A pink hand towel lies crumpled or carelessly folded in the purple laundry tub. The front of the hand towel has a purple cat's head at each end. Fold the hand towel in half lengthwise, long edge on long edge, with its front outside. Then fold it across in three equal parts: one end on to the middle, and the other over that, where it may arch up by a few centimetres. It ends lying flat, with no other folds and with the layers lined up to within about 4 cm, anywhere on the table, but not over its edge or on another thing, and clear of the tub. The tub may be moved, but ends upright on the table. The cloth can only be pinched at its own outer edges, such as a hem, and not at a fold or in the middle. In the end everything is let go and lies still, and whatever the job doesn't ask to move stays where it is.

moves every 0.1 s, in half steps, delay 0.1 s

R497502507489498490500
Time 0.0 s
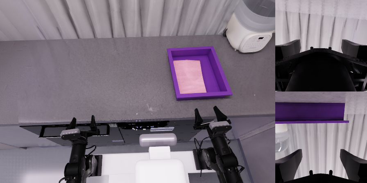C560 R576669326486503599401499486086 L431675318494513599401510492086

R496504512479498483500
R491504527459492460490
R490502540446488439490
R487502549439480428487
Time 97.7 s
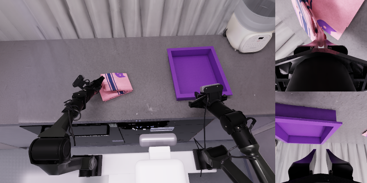C560 R567660341483558579402501479021 L442681371515559579433565464012

L530512488496512491511
L530512488495512489500
L528508489496510491500
L525504491497510492500
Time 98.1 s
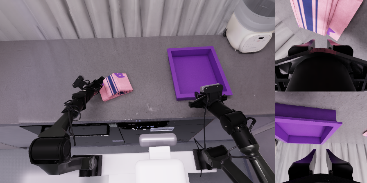C560 R567660341483558579402501479021 L442682371516560578433565464024

L518494488498508494515
L510482486500506493515
L500464478501502494508
L495448470
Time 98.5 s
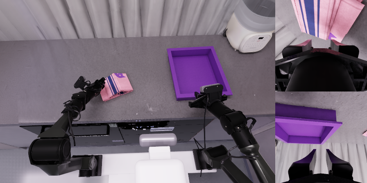C560 R567660341483558579402501479021 L444682369521560577434567466039

L499446472498502501500
L500450478493504504500
L513464499486510511495
L523476516481514519495
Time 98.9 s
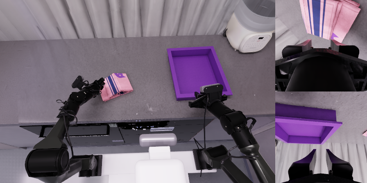C560 R567660341483558579402501479021 L446675364525565571432565465037

L537492535476514530491
L547506546473514536493
L549510554477508546491
L549506557486504552494
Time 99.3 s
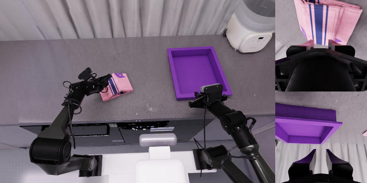C560 R567660341483558579402501479021 L452677367521580556419546463028

L546512556497498547493
L544516553506496542500
L538532544510498527500
L536542537513500513500
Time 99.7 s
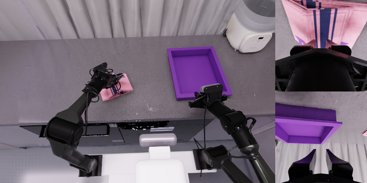C560 R567660341483558579402501479021 L461685373497588547410518460020

L527536530515502505500
L523526528517504501500
L518492524514504500500
L516468518512504500500
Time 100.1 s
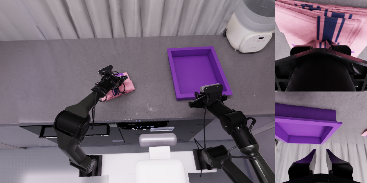C560 R567660341483558579402501479021 L462691375494587548410517459020

L497430507509510503500
L478394500510514505500
L436386486513524508500
L399392480516528514500
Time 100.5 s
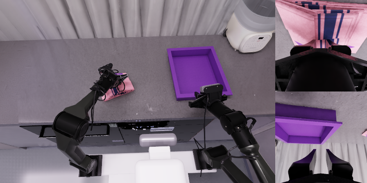C560 R567660341483558579402501479021 L461685374495588547409515462020

L377406475518530517500
L371420470519530521500
L372424468520528523500
L373426470522526524500
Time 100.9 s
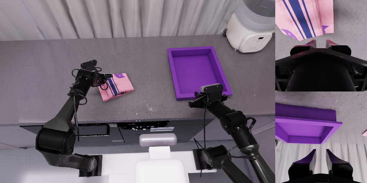C560 R567660341483558579402501479021 L442672368497586550403510476020

L395434478522520524500
L416444485522516519500
L453460497518510512500
L478472507514506507500
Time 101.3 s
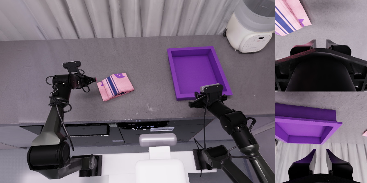C560 R567660341483558579402501479021 L424664362495583556401501489020

L490480514513502506500
L494482516514500503500
L496480517514500503500
L496478517514500503500
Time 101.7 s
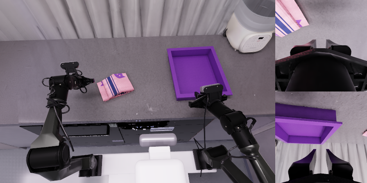C560 R567660341483558579402501479021 L424664362495583556401501490020

L496480517514500503500
L497486514509500503500
L497492509506500501500
L498496504
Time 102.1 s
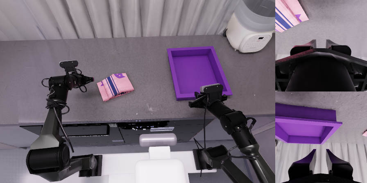C560 R567660341483558579402501479021 L424662363494580560401501490020

hold
hold
hold
hold
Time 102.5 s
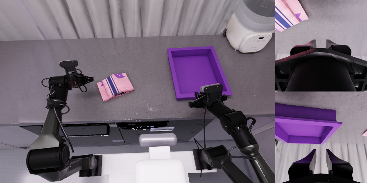C560 R567660341483558579402501479021 L424662364494579560401501490020

hold
hold
hold
hold
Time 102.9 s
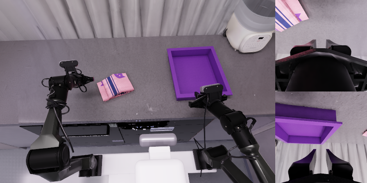C560 R567660341483558579402501479021 L424662364494579560401501490020

hold
hold
hold
hold
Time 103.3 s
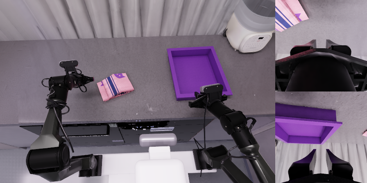C560 R567660341483558579402501479021 L424662364494579560401501490020

done
